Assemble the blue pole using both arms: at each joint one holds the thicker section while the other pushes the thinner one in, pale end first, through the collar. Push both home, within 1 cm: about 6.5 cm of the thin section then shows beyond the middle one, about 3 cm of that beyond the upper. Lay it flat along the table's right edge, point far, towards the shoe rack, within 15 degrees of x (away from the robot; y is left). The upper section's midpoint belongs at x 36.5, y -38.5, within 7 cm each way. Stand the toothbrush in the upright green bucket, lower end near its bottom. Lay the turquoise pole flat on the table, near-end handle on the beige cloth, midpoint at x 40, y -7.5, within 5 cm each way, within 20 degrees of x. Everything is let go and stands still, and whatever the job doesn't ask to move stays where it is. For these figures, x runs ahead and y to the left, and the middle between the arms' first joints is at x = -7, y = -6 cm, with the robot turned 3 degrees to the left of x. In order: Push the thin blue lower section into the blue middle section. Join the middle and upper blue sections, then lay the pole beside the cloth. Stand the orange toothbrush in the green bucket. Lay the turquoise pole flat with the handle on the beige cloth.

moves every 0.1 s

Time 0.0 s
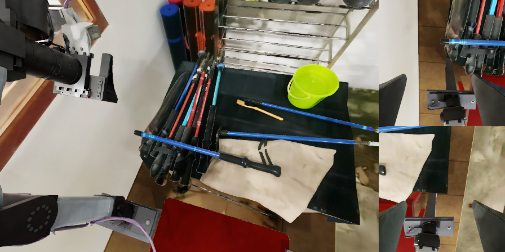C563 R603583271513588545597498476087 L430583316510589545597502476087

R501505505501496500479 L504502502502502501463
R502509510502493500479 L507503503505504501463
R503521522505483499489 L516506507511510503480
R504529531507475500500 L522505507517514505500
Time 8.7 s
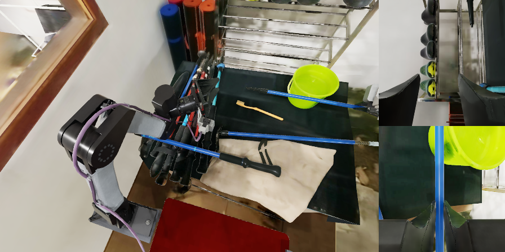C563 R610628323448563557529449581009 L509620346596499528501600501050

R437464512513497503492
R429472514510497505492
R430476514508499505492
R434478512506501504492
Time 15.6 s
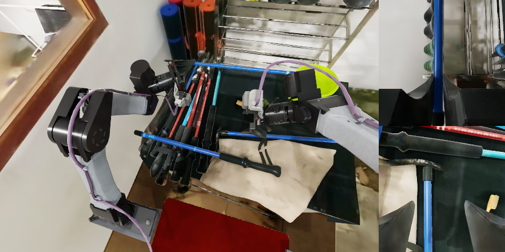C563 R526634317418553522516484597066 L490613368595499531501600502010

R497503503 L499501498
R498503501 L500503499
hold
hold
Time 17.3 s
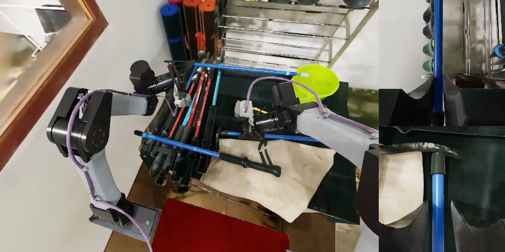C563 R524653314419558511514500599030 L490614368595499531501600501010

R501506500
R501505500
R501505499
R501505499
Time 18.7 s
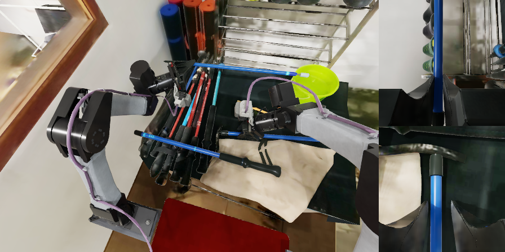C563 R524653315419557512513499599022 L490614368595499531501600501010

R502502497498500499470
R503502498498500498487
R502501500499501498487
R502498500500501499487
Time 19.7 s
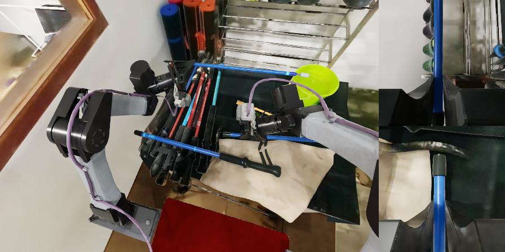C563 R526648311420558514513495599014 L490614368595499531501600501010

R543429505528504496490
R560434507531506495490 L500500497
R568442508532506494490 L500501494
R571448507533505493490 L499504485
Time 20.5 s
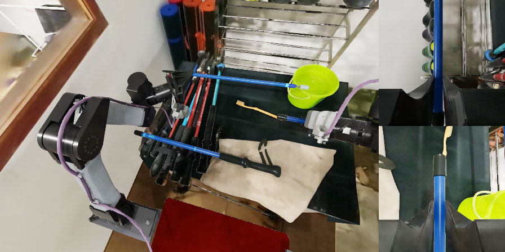C563 R570626312434548558525441577014 L488616357595499531501600501010

R571467498541501488490 L502508468500500500491
R562470496537500488490 L504506473
R552471495533499489490 L505504477
R534472497527497491490 L507501483
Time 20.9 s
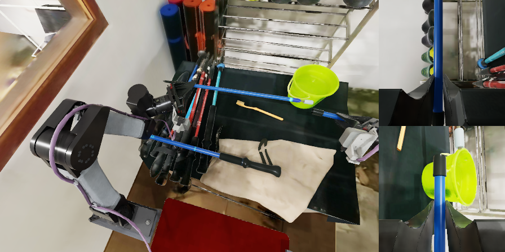C563 R591623312442533574521418553014 L489618347596500529500600500010

R522476497520497493490 L507500488
R509483498512496496490 L505500493
R504486499508497498490 L503500496
R502485500506498498490
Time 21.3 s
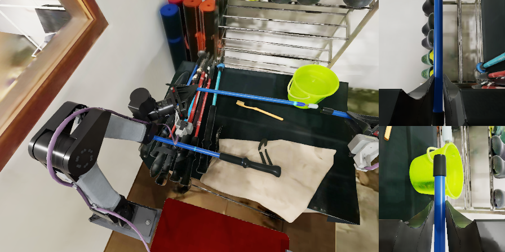C563 R596621311442526578517411542014 L492618344596500529500600500010

R502486500505498498490
R503486500505499498490
R503486500505499498490
R503487501504499498490
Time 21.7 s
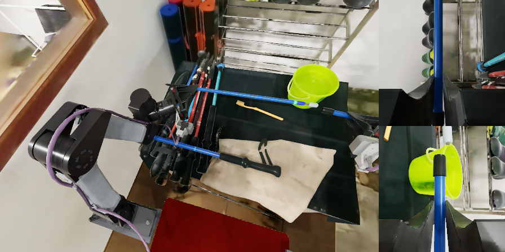C563 R597620311442525577517411542014 L492618344595500531500600500010

R502487501504499498490
R502488502504500498490
R502488502503500498490
R501490502502500498490
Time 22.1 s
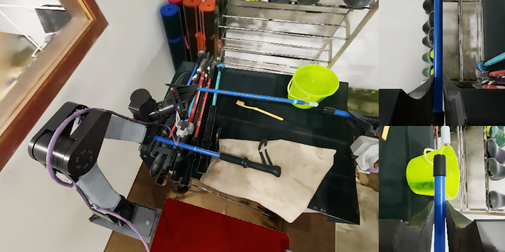C563 R597619311441524577516410540014 L492618344595499531500600501010

R501492502
R502494502
R501497501
hold
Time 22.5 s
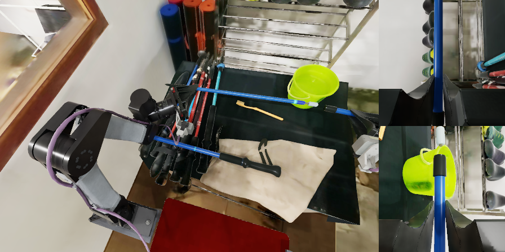C563 R597618311441524578515409539014 L492618344595499531500600501010

hold
hold
R499500504
R498501507500499500490
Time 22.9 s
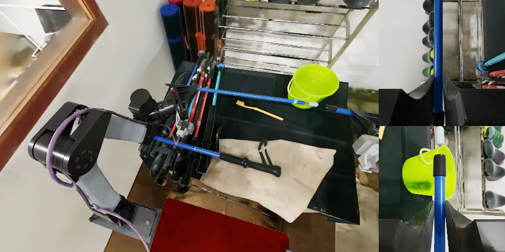C563 R597617311442524578515409539014 L492618344595499531500600501010

R497502509
R498505511499498501490
R496509508498498501490
R496512506497499502490
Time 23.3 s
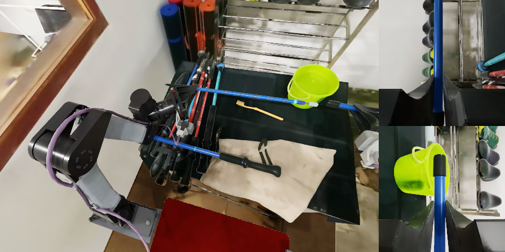C563 R598615313442523578513408536014 L492618344595499531500600501010

R495513503497499502490
R495513503497499502490
R495513502497499502490
R495513502497499502490
R496511501497499502490
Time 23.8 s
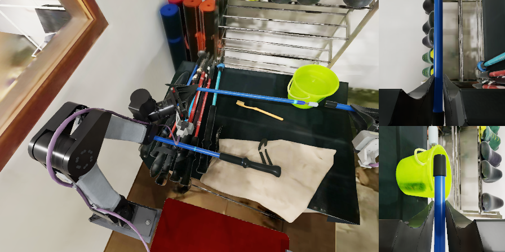C563 R597616314441523577513408537014 L492618344595499531500600501010

R498508500
R499505500
R499503500
R499502499
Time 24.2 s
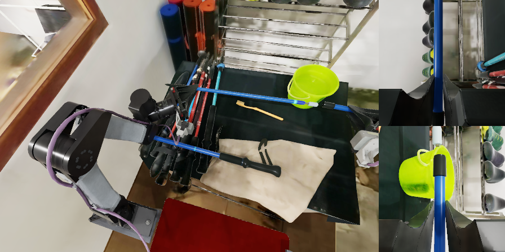C563 R597618314440523577514409538014 L492618344595499531500600501010

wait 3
R496501500
R492501501499498500490
R489501501
R489501501500497500490
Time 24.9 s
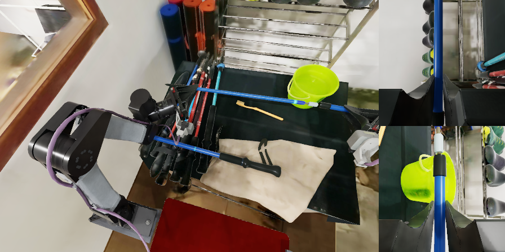C563 R594618315438524575514409540014 L492618344595499531500600501010

R490500501
R490500501500498499490
R489501501500497500490
R488501501
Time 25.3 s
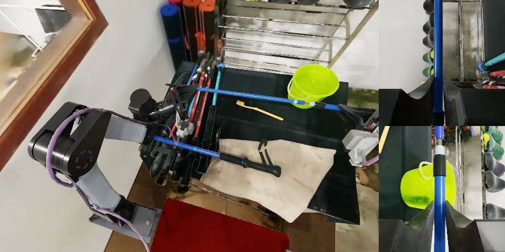C563 R590617315436523573512409539014 L492618344595499531500600501010

R493501500
R496502499
R499503498
R499503498
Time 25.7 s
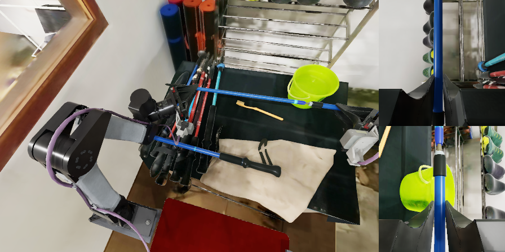C563 R589617316435523573512409539014 L492618344595499531500600501010

R499503498
R499503498
R500503498
R500502498
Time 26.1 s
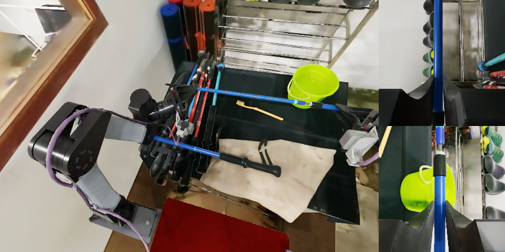C563 R589618316435523573512409539014 L492618344595499531500600501010

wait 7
R501498500
R500498500
R500498500 L502501499
R500498500 L504501499
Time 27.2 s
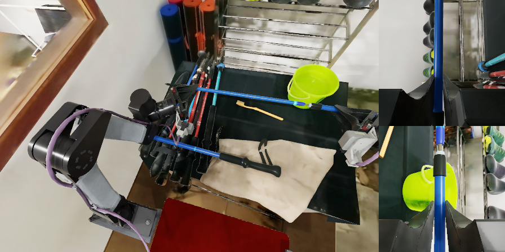C563 R589618315435523573512409540014 L492618344595499531500600501010

R500498500 L510501497
L516501496
L527501493
L535501492
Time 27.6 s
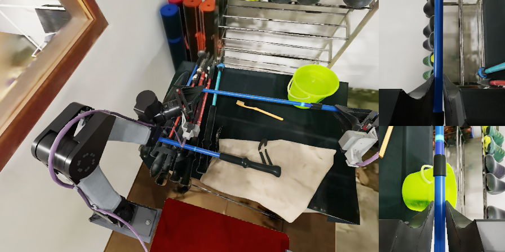C563 R589618315436523573512409540014 L498618341595499531500600501010

L548501490
L557500490
L564500489
R498499500 L566501490
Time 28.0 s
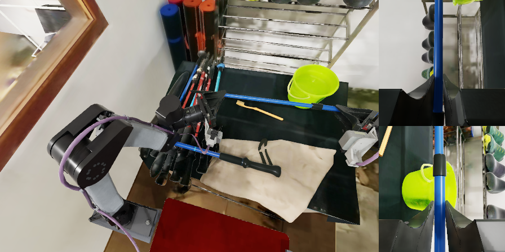C563 R589618315436524573512409540014 L517618334596500529500600500010

R498499500 L565502491
R498499500 L566502492501497500491
R498499500 L566503492501497500491
R498498500 L566503491501497500491
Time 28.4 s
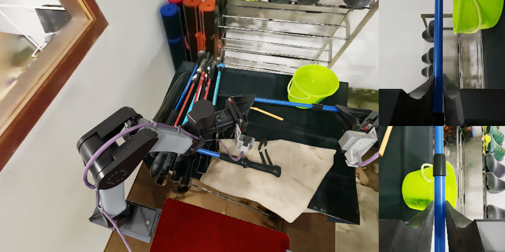C563 R589618315436524573512409540014 L539618328596500528499600501010

R499498500 L564503491501496500491
R499498501 L563503490501496500491
R499498501 L555504492501496500491
R500498501 L548504494501497500491
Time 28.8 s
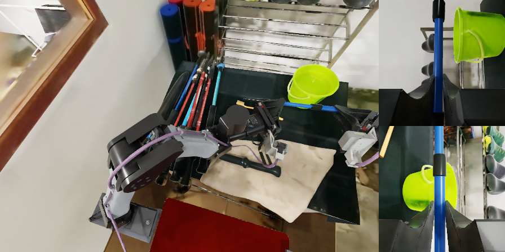C563 R589618315435524573512409540014 L559618323596501529499600501009

R501498501 L537505497
R501498501 L530505497
R501499501 L521505499
R501498501 L517505500
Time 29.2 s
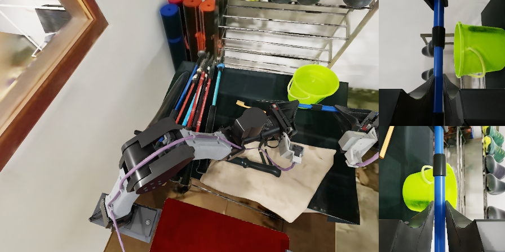C563 R589618315435523573512409540014 L567618321596501530499600501009

R501499501 L512506501
L509506502
L507506502
L507506502
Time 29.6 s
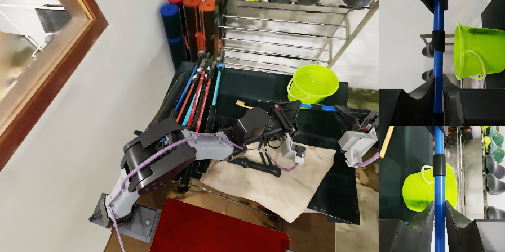C563 R589618315435523573512409540014 L568618321595500530499600501009

L507506502
L504506502
L502505502501499500540
L500505502500499501540
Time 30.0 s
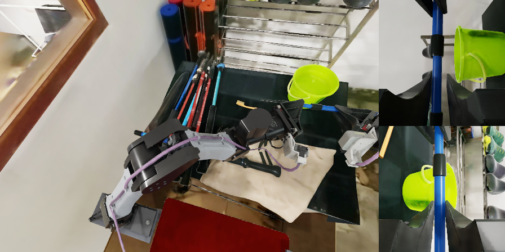C563 R589618315436523573512409540014 L570619321595500530499600502033

L499504502500499501540
L499498501501500500523
L500497500501500499517
L500497500501500499506
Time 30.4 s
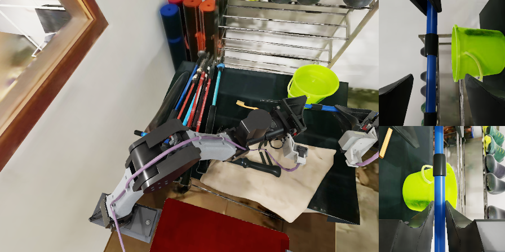C563 R589618315436523573512409540014 L570620321595501531498600502069

L493497502501500500491
L487497504500500500491
L474498508500500500494
L462499510
